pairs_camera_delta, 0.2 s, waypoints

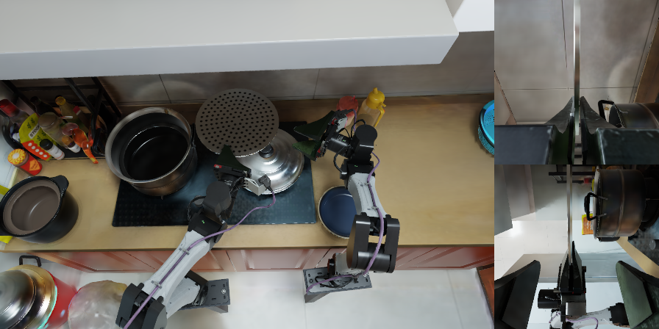R 153 -83 973, -86 -43 28, 5 46 89, 86. L -56 -42 947, 27 -85 45, 3 47 88, 4. Camera 1152, -5 -45 -89

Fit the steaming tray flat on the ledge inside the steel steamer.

R: position x=+50 y=-10 z=+2 rotation rx=-3.3 ry=+4.5 rz=+10.0 grip=+1 | L: position x=-23 y=-22 z=-66 rotation rx=+0.6 ry=+0.5 rz=-0.4 grip=-4
